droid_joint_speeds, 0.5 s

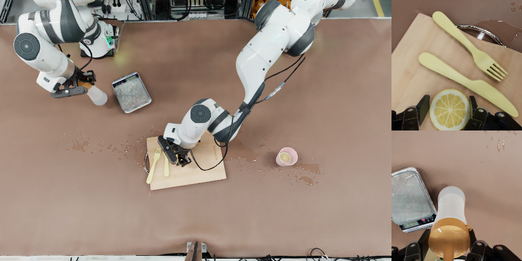R joints 7 -17 3 -146 2 115 -1, 342 -455 205, -26 -4 -97, 20 -98 -1, 53. L joints -38 68 -12 -56 7 146 13, 619 -88 27, 21 -33 -92, -84 -54 0, 57. Camera 861 26 1043, -34 -2 -94, 0 100 -2

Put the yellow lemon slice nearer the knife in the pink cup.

[-0.23, 0.03, -0.19, -0.03, -0.05, 0.06, 0.09, 0.84, 0.01, -0.02, 0.00, -0.03, 0.00, 0.02, 0.00, 0.80]
